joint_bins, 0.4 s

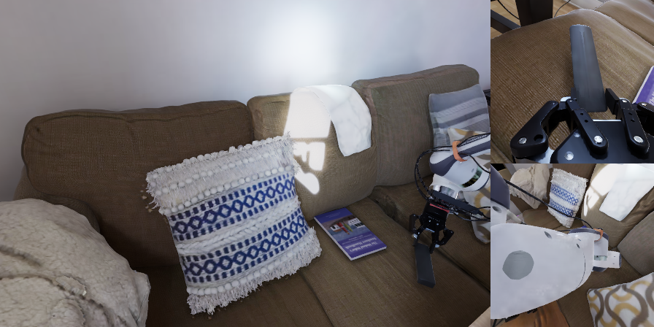R joints -64 89 28 -75 -16 104 17, 355 -188 61, -37 74 -56, 84 53 13, 48. Camera 73 728 863, 69 -44 -57, -51 -86 6

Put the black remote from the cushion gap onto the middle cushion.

135 128 119 131 140 129 121 23
